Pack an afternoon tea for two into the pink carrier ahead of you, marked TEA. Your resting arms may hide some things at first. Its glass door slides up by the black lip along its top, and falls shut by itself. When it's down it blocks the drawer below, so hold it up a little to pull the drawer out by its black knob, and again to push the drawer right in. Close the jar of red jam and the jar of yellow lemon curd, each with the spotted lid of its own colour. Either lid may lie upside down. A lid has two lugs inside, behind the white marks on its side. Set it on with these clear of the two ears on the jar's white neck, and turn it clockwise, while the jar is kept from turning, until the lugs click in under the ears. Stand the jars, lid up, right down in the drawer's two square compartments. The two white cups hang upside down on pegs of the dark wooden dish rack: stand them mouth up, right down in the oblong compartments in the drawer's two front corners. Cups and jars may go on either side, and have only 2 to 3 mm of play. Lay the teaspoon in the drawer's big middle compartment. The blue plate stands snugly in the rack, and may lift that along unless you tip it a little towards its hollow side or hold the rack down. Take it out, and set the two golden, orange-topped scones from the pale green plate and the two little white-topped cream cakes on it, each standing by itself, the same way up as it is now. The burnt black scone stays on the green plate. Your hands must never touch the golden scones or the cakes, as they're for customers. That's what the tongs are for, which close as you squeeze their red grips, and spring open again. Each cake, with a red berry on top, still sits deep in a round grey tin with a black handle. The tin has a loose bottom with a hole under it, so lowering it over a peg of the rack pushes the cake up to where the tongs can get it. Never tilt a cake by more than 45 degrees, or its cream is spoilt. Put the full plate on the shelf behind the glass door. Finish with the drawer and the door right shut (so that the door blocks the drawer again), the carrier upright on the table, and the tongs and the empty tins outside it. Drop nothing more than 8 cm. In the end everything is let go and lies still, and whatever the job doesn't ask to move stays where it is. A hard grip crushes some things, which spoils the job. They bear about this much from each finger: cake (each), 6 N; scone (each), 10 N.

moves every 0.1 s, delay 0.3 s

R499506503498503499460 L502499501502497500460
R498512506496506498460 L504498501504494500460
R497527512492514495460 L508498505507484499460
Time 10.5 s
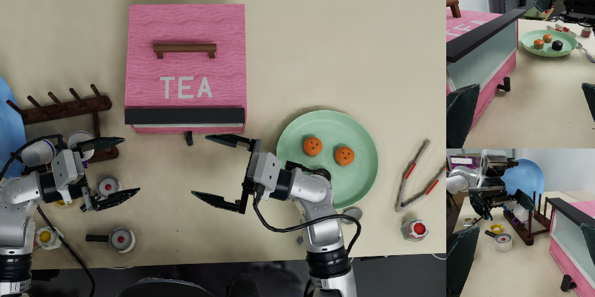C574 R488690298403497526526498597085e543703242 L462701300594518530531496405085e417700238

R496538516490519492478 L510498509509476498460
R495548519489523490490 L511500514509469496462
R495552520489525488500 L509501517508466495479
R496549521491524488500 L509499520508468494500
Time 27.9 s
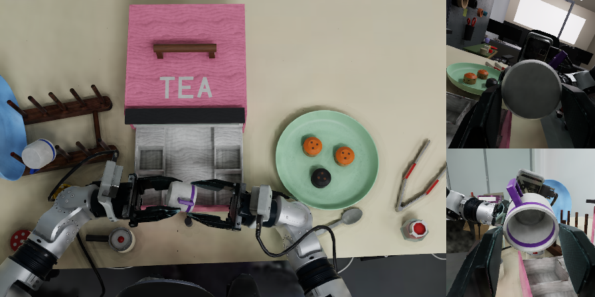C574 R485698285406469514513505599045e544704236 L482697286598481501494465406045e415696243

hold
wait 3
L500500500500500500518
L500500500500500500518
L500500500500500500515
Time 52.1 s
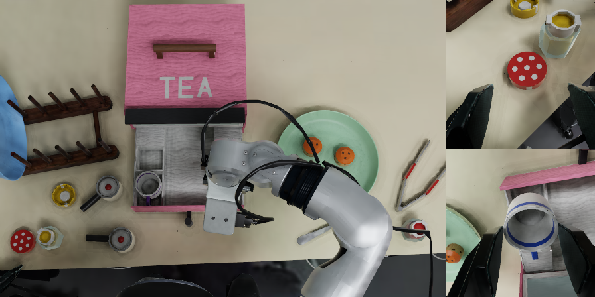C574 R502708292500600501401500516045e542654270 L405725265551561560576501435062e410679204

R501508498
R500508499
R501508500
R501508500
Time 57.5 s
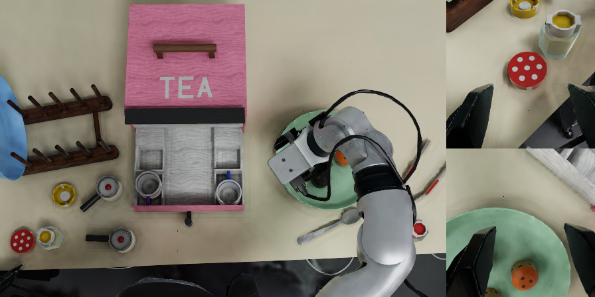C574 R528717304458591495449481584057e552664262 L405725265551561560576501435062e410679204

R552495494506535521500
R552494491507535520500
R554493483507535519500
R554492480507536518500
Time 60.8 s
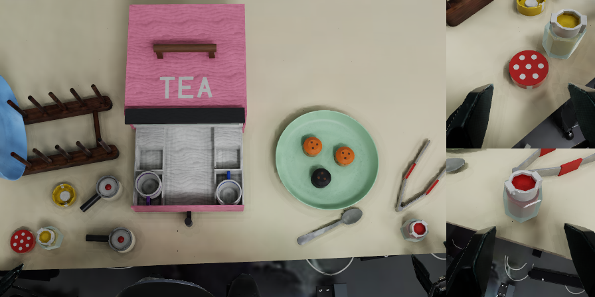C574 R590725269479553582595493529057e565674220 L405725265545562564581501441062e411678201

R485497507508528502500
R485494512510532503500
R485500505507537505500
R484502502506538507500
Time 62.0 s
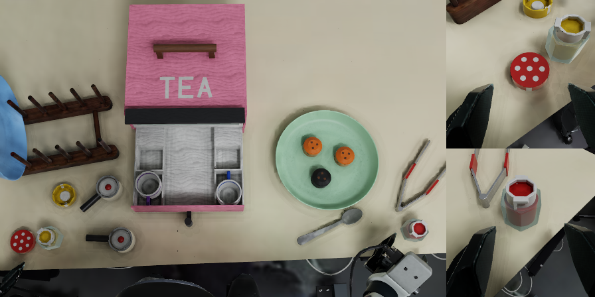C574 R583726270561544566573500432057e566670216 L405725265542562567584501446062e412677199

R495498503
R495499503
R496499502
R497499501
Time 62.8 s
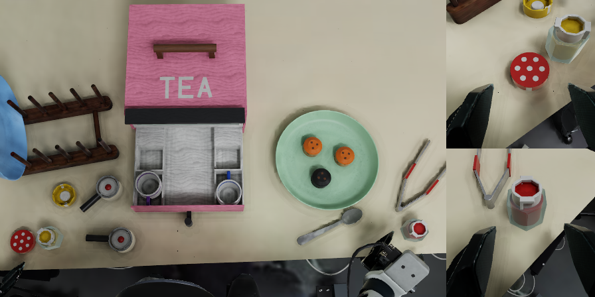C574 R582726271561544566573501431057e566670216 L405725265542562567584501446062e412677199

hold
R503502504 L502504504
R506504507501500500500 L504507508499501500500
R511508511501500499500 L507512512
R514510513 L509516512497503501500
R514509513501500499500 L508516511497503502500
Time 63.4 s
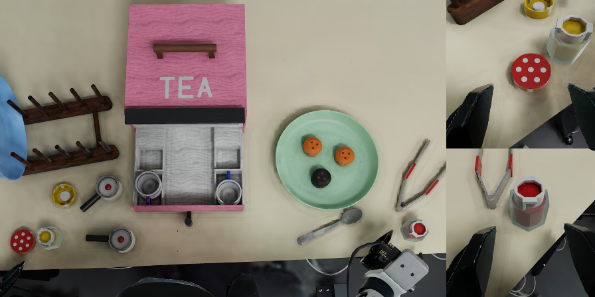C574 R582726272561544566573502432057e566671216 L405725266542561567585501447062e412677200

R513508510 L507515509497503502500
R509505506 L504511505497502502500
R506502503 L502508502498502501500
R504501501500501499460 L501505500498502501460
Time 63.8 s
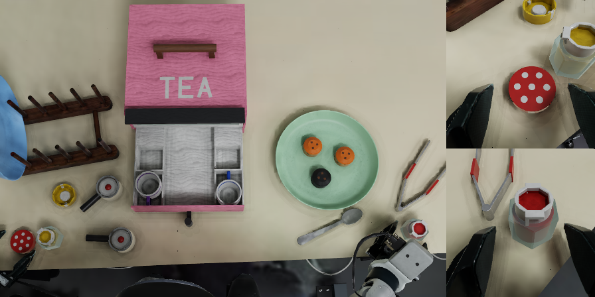C574 R585729276561542567573503432057e565675217 L408728271543561566584501445062e411680203

R502500501500501499460 L500503500499502501460
R502499501500500499460 L501502499499502501460
R501499500500500499464 L500502499499501501460
R501499500500500500464 L501502499499501501460
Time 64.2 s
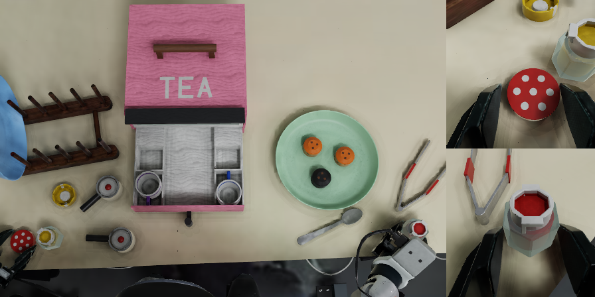C574 R587730278561542567573502432040e565676218 L409730272543562565583500445044e411681204

R501499500500500500464 L501502499499501501460
L501502499
hold
hold
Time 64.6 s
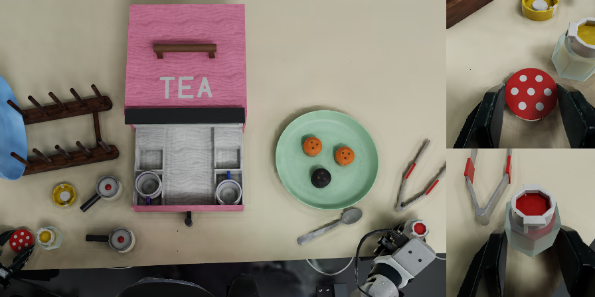C574 R587730278561542567573502432037e565676218 L409730272543562565583501444041e411681204

L500502499
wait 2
L499501498
L499501499
R500495501 L499501499
R500490501 L499501499
R497482502501498500490 L499501499
R493476503501497500490 L499501498
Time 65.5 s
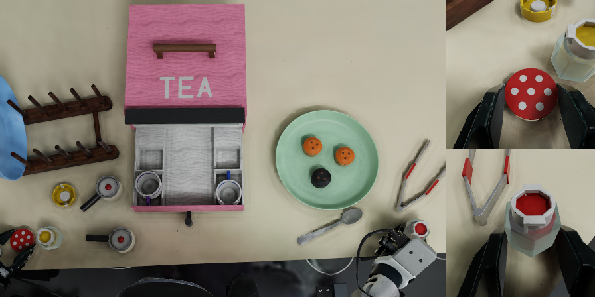C574 R587730277562542567573502432037e565675218 L409730273544563565582501443041e410681205

R477477510501488501490 L499497498
R462482517501480502490 L499492499
R444487523500471501490 L499480501501500500490
R433490525500464500490 L499469506
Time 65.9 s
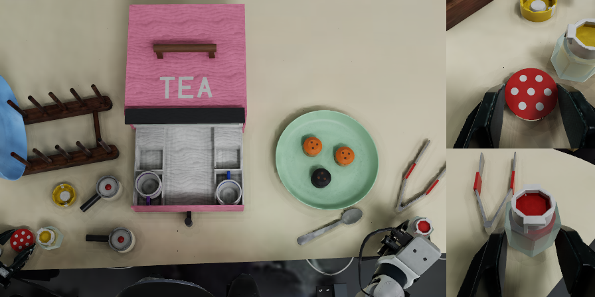C574 R586723278559542569576500435037e566669219 L409730272544563564582501443041e410680204

R425493523500460500490 L508460520507501497490
R423494519500459499490 L515458531509503495490
R422494515501459499490 L532463539510505493490
R422494512501459498490 L544468543510507493490
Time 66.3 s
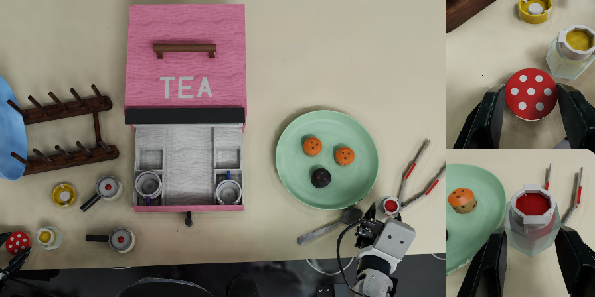C574 R567718287531541585594502465037e567664222 L409725272543565562582500443041e410677204

R422494508502460498490 L557473541508509493490
R421494505503460497490 L562478537506509493490
R421493501504460497490 L565477531504509494490
R422493498504461496490 L565475527503509496490
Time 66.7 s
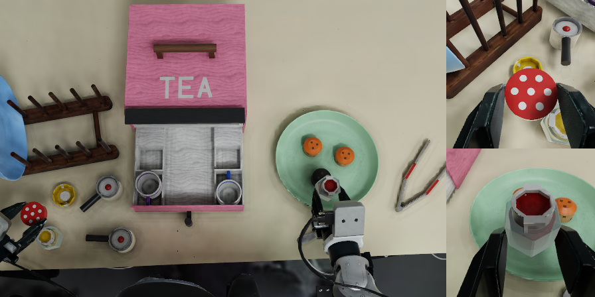C574 R541715295487539591599501514037e567665225 L421714284552557564577501436041e407675209

R422495495504462496490 L565471518502509499490
R423498493503462496490 L564470510501509501490e496490539
R424502491503464494490 L559476498500508502490e498489534
R427505491502466493490 L553484489499508504490
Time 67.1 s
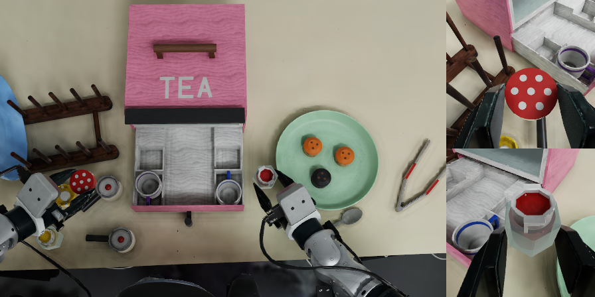C574 R512711298447534577581496558037e565673231 L444706295562551560568504427041e404674222

R431508489502470491490 L538499484497505504490
R435511489501473490490e460519544 L527508484497504503490
R452511490500480491490e466513532 L514513489497501501490
R467509494500486493490 L508508496
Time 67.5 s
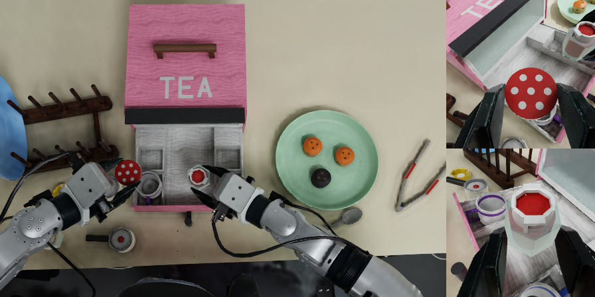C574 R484709297419534548548490587037e559683245 L464697295565553555559510420041e403670234

R485505499501494496490 L503502501
R491499499502497499490 L501497503
R495496500 L501495504503500499490
R495494500 L501494504503500499490
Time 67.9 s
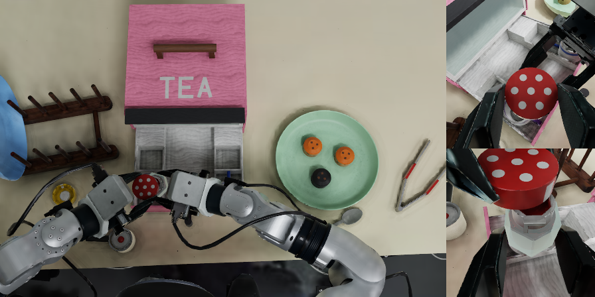C574 R468713294414542528525488596037e549688257 L469701291565557551557508418041e404671237

R495494500 L502493504503500499490
R495494500 L502493503503500499490
R496494500 L501495502
R497495500 L501497501
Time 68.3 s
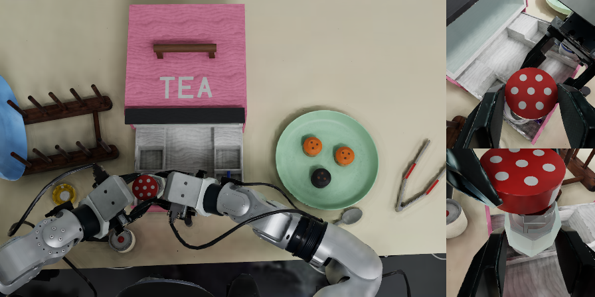C574 R468714293414543527524487596037e548688258 L468702291564557551557508418041e404671237

R498497500 L501497501
R499498500
hold
hold
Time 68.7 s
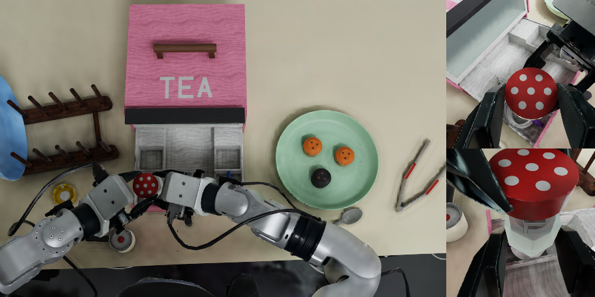C574 R467713293414543527523486596037e547688258 L469701291565556552557509418041e404671237

hold
L500502500500500499490
L500504500
L500504501502501498490
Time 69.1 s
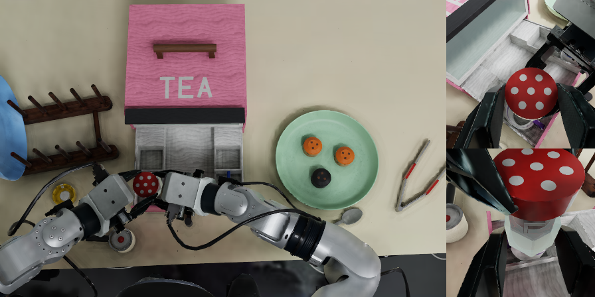C574 R466713293414542527523486596037e547688258 L469700292565555552557510419041e404671237

L499504502503501499490
L499503502
L499501502
L500502501
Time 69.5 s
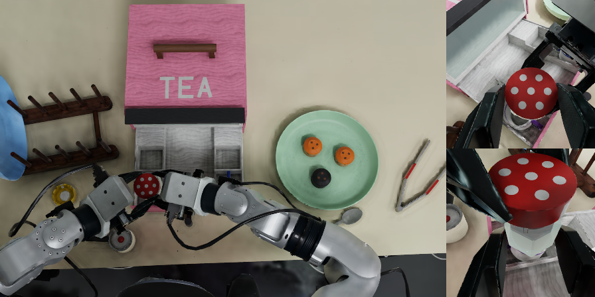C574 R466713293414542527523486596037e547688258 L469701291566554552557509418041e404672237

L500503501
L500504501
L499504502
L499504502
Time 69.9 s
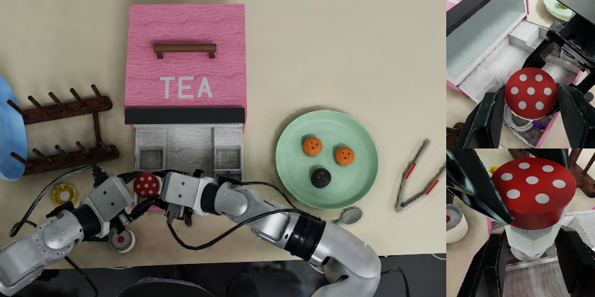C574 R466713293414542527523486596037e547688258 L469702291566553553557510418041e404673236

L499505503
L500505502
L500506502
L500505502
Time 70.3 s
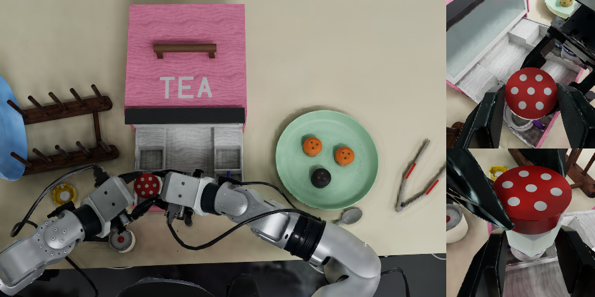C574 R466713293414542527523486596037e547688258 L469703292566553553557510418041e404674236

L500505502
L500503501
L500502500e499496500
Le499495500
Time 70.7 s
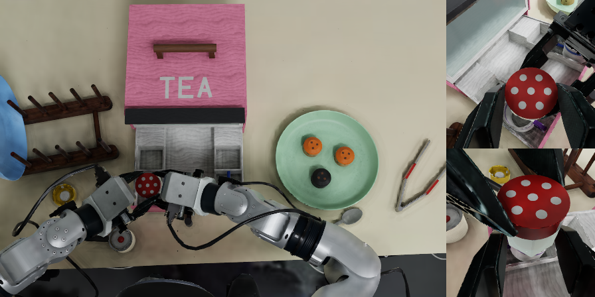C574 R466713293414542527523486596037e547688258 L469705292566553553557510419041e404676237

hold
hold
hold
hold
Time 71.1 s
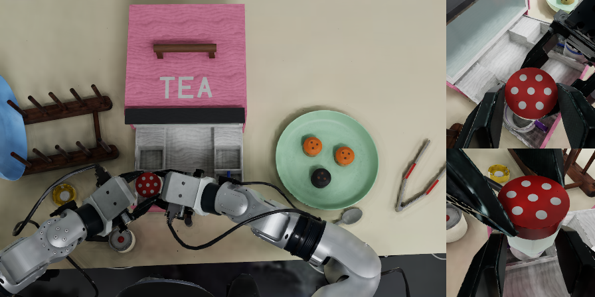C574 R467713294414543527524486596037e547688258 L469705292566553553557511418041e404675237

L500501500500504500490
L500501500500507501490
L500501499501514502490
L500501499501519503490
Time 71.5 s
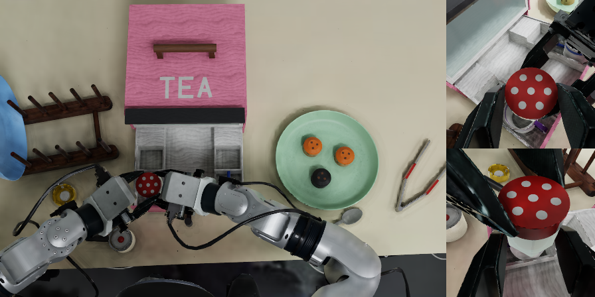C574 R467713294414543527524486596037e547688258 L469705293567553553557510418041e404675237

L500502499501522504490
L500502499501523504490
L500502498501522504490
L499502498501522504490
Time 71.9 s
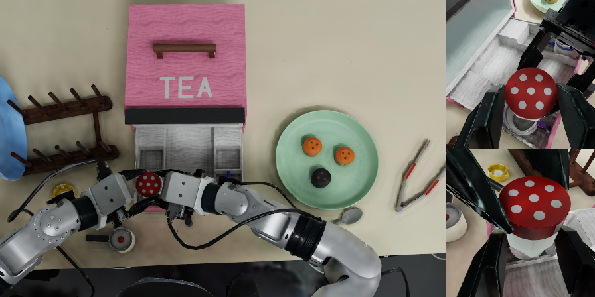C574 R467713294414543527524486596037e547688258 L469705292573553544545511411041e404675238

L499502498501522504490
L499503498501522504490
L499502497501522504490
L499502497500523504490
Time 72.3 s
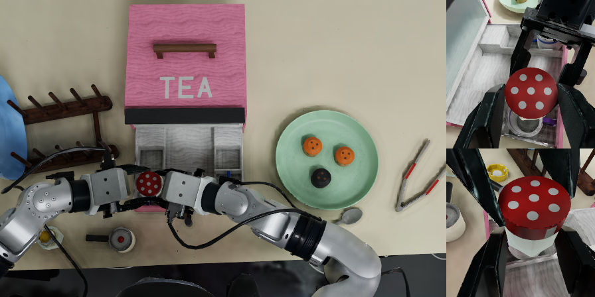C574 R467713294414543528524486596037e547688258 L470705292580556521515514402041e406676243

L499502498500523504490
L499502498501522504490
L499502498501518503490
L499502498501514502490
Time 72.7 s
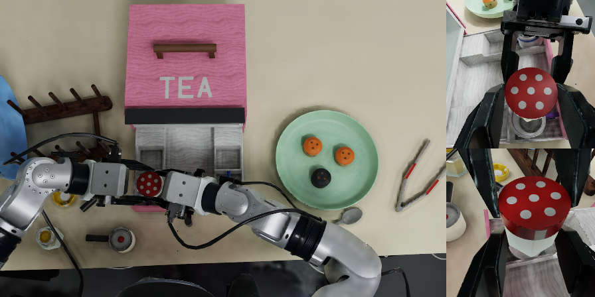C574 R467713294414543528524486596037e548688258 L470705292581559502491515402041e408679249

L499502499500508501490
L500500500500500500490
R499500498 L500500500500500500490
R499499498
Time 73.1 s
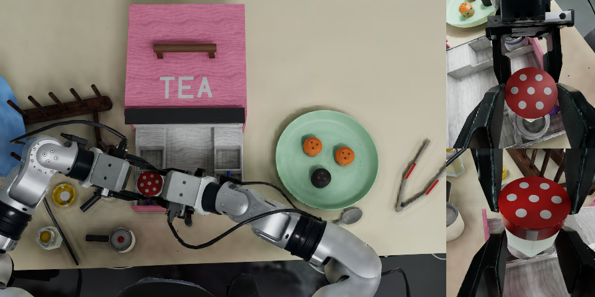C574 R467713294414543529525485596037e548688258 L470705292578561484469516406041e412681255

hold
hold
hold
R499499499500499500522
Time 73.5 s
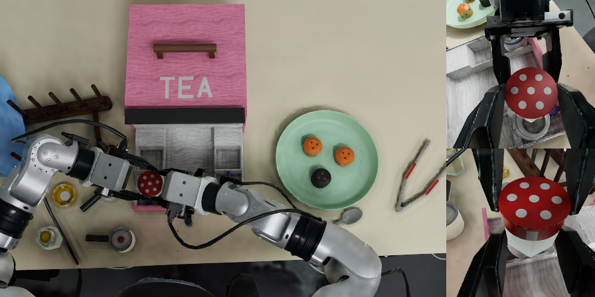C574 R467714294415543529525485596037e548688258 L470706292578561483468515406041e413681256

R499499499500499500522
R500500501500500500518
R503505505499503498500 L501497501
R503505505499503498500 L501497501
R503505505499503498500 L501497501
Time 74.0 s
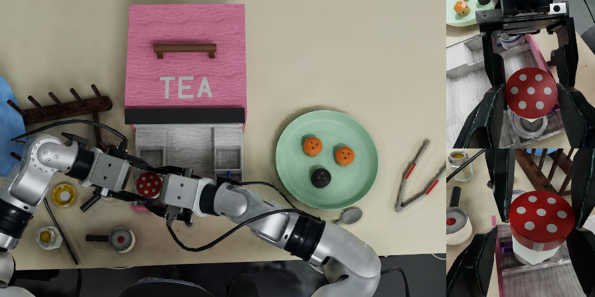C574 R466712292412541525521486597056e547688258 L469706291577561483468514406041e413681256

R504505503 L501498501
R504505502 L500498501
R503503501
R506501500
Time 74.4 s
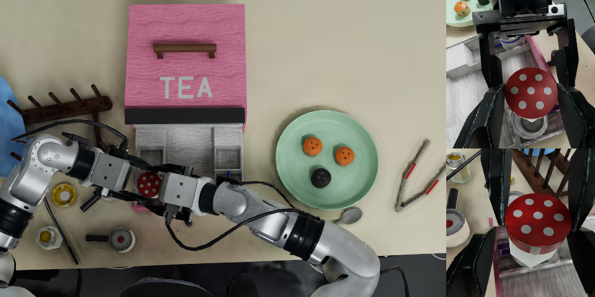C574 R465712293413541527523486596057e547688258 L469706291577561483467514407041e413681256

R509498498
R516493495 L500497502500495499490
R520489491498499502500 L500496504499491498490
R521487493492501506500 L501494509497481495490
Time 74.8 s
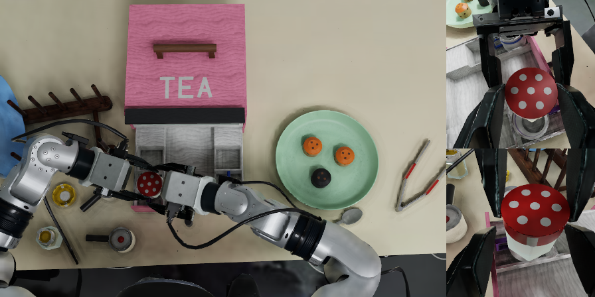C574 R467712294414543528524486596057e548688258 L470706292577561483467515407041e413681255

R517485495486502511500 L502494513495473493490
R516485499478505516500 L501495516493466493490
R516487502474507520500 L501496518492464494490
R520488502472507524500 L500499519491462495490
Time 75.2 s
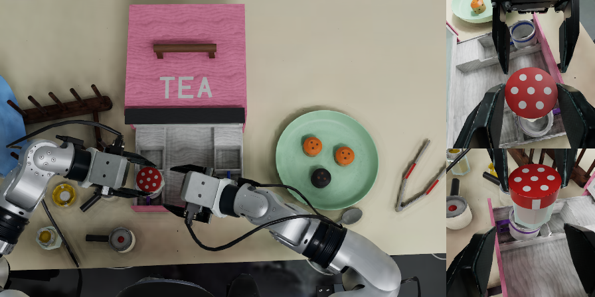C574 R475710292413542527527492596057e554685254 L469705294580559494482515403041e411680253

R524487501473506526500 L499501520491462497490
R531487496475506528500 L496504519492462500490e501501501
R535487492477506530500 L494507518492462502490e505506507
R541489485479506531500 L493511513492465504490
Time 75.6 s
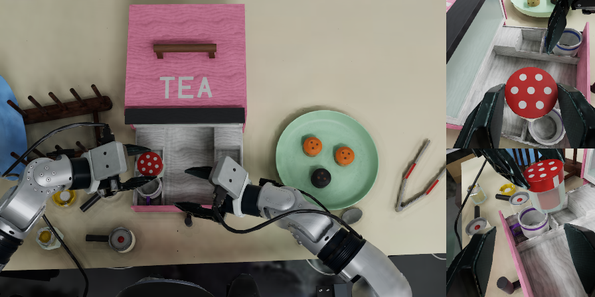C574 R481706292407527524531529591057e557686247 L470704301579555526527506404041e409679249

R545489481480506532500 L492515509491469505490
R547494474481505531500 L491515504493478506490
R546497470482505530500 L493513500494485505490
R536499474487505522500 L495508499497492503490
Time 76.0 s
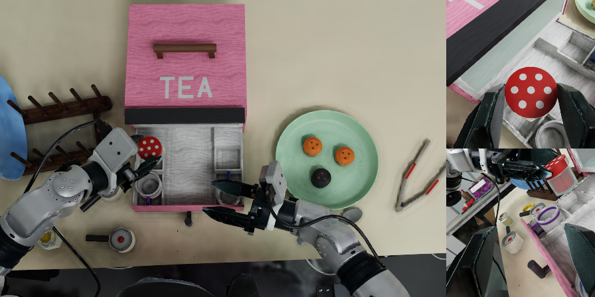C574 R494704287404500527521563575057e560687237 L469706309559560554567501426041e410682251

R527500480491504516500e500501477 L499504498498497501490
R514500489495502508500e499503486 L499502499
R507501494497500503500 L500502499
R501501497
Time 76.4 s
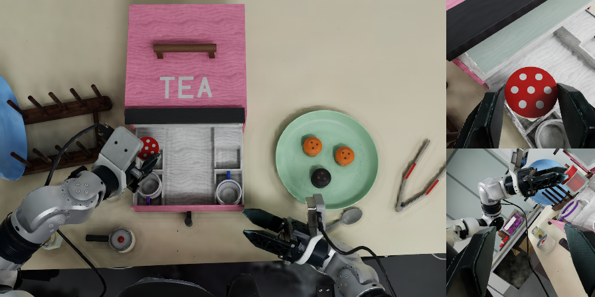C574 R508703277410475536501580560057e562686226 L467709309546565560579501438041e413685254

R500502496
R500503496
R500503496
R500502497
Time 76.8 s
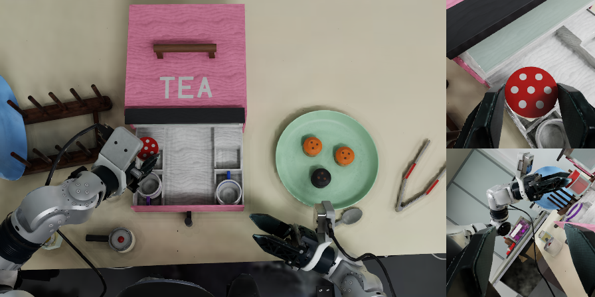C574 R510702276412471538498581559057e562687223 L467709309546566560579501438041e413685254

R500501498
R500501498
hold
hold
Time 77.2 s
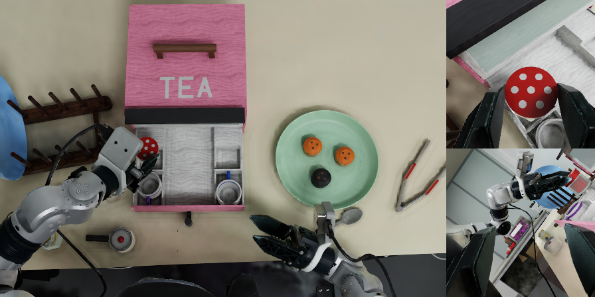C574 R510703275412471538498581558057e562687223 L467709309546566560579501438041e413685254

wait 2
L500503499501500499490
L500504499502500498490
L501505500505500498490
L502503501507501498490
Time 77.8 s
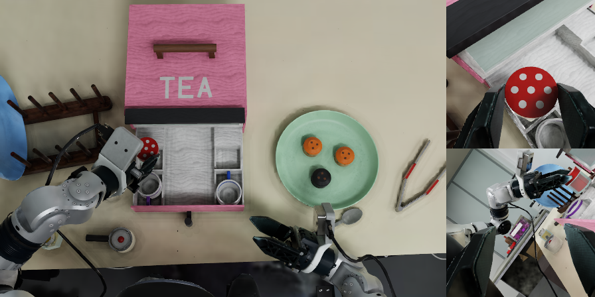C574 R510703275412471537498582558057e562686223 L467710309546566559579500439041e413685253

L502501501505501498490
L501501501503501499490
L501502501
L500505501
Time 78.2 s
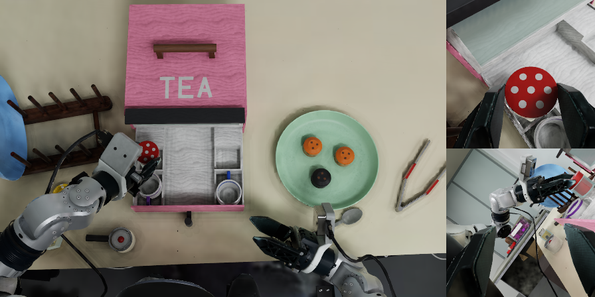C574 R510703275412471537498582558057e562686223 L467712309547563561579500439041e413687251

L499505501
L497505501
L496504501
L496504501
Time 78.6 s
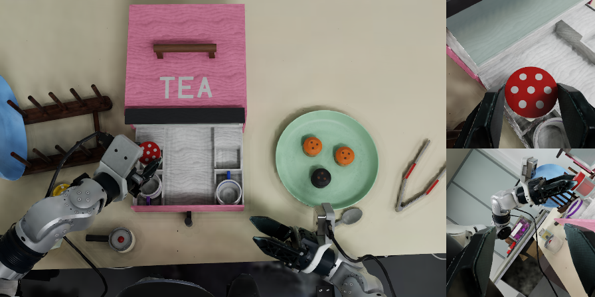C574 R510703275412471537498582558057e562686223 L467713309549562562579500438041e412688250

L496505501
L497506501
L498506501
L499507501
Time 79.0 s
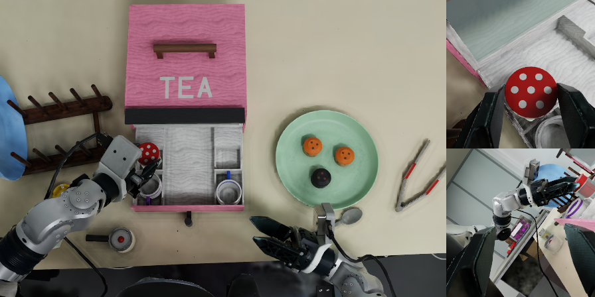C574 R510703275412471537498582558057e562686223 L466715309549562561579499438041e412688249

L500508501
L500507502
L500506502
L500506501
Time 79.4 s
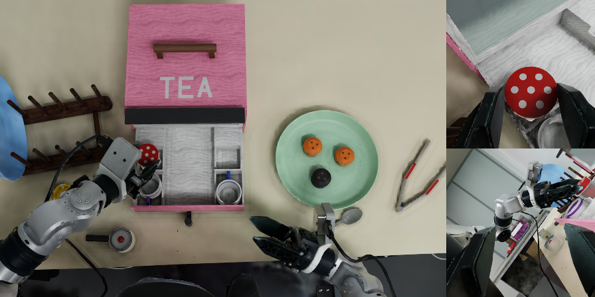C574 R510703275412471537498582558057e562686223 L466718309549562562579500438041e412689248

L500504500
L500502500
hold
hold
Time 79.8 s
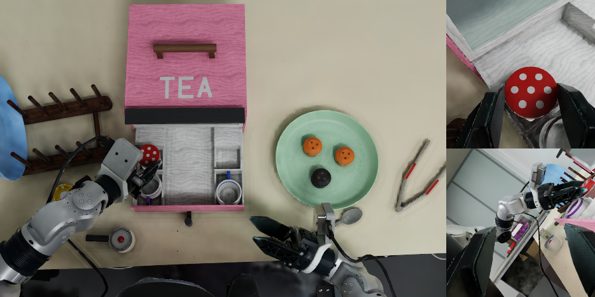C574 R510703275412471537498582558057e562686223 L466720309548562562579500439041e413690248

L500500500501500500514
L500500500501500501511
L500500500501500501509
hold
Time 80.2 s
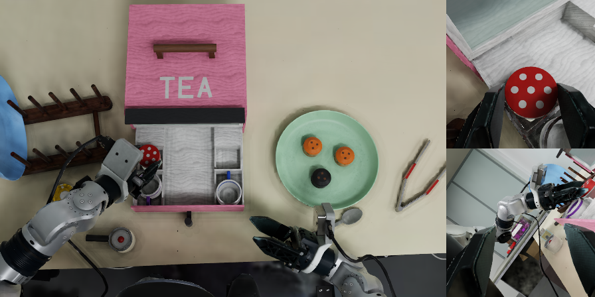C574 R510703275412471537498582558057e562686223 L466720309548562562579500439041e413690247

hold
hold
hold
hold
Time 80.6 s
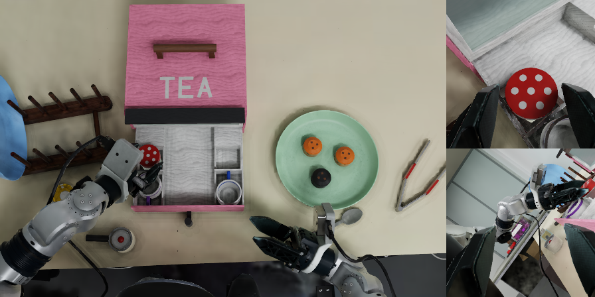C574 R510703275412471537498582558057e562686223 L466720309548561563579501438051e413690247

L500496499
L500491500
L498483498501503501500
L497477496502506502500
L492481489504515508507
L489486484505523512507
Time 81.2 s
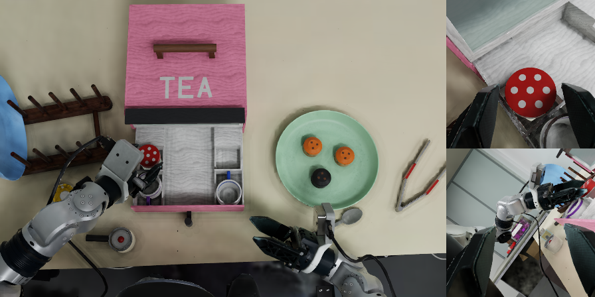C574 R510703275412471537498582558057e562686223 L466719309547562563579502438051e412689247

L482492483508528517500
L482495483508531518500
L481498484507532520500
L478499487507532522500
